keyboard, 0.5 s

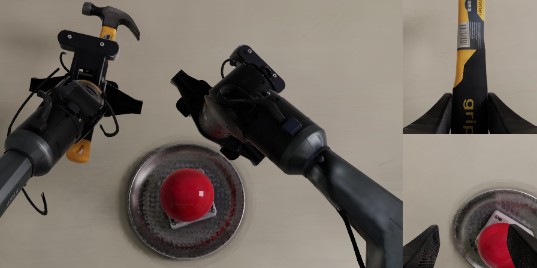R 15 712 259, -12 97 21, 71 24 -66, 61. L -177 760 336, -10 86 50, 97 20 -15, 30. Camera 877, 0 95 32, 100 0 0

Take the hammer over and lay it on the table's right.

R> d23 r26 w52 i5 q6 j3 L> d65 r6 s27 i3 e12 j6 x30
